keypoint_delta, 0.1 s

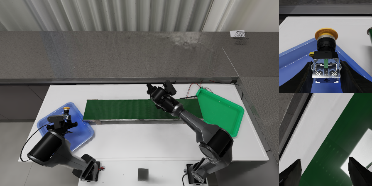R 83 684 444, 1 84 54, 54 44 -71, 62. L -443 801 376, -17 42 89, 99 6 16, 35. Camera 907, -1 82 57, 100 1 0

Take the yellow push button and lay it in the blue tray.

R500500500497498503503502497 L496519491463507489531513498
